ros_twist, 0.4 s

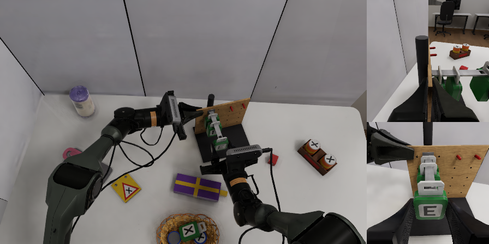R 424 -84 127, 91 26 -33, 27 -96 0, 44. L 522 -12 161, 29 -94 -20, -96 -29 0, 5. Camera 76 8 942, 46 3 -89, 5 -100 -1

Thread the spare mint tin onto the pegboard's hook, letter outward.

right_twist: {linear: {x: 0.001, y: 0.000, z: -0.001}, angular: {x: 0.00, y: 0.00, z: 0.00}}
right_gripper: {position: 0.000}
left_twist: {linear: {x: 0.003, y: 0.002, z: 0.000}, angular: {x: -0.02, y: 0.00, z: 0.02}}
left_gripper: {position: 0.000}
